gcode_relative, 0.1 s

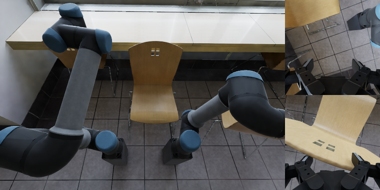R 18 -815 90, 22 7 -97, 18 -98 -3, 85. L 340 316 168, 0 0 -100, -94 34 0, 84. Camera -192 48 684, 55 -1 -83, 0 -100 1

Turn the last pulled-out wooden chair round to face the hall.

T1 G91 G1 X0.4 Y5.6 Z0.1 A0.0 B0.2 C-1.4 S84.9
T2 G91 G1 X0.0 Y0.0 Z0.0 A0.0 B0.0 C0.0 S84.5
